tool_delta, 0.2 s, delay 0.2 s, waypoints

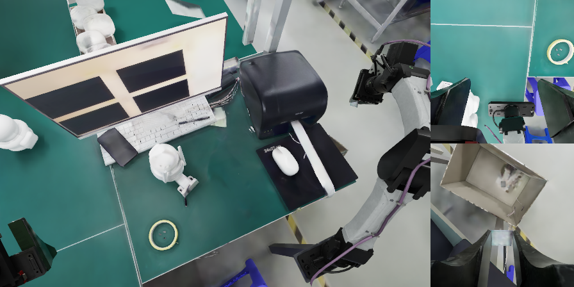R 508 699 469, 13 86 49, 96 0 -27, 26. L -360 503 -33, -18 89 42, 92 0 39, 87. Camera 806, 1 92 39, 100 -1 0

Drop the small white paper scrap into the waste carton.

R504501501500502500486 L500500500
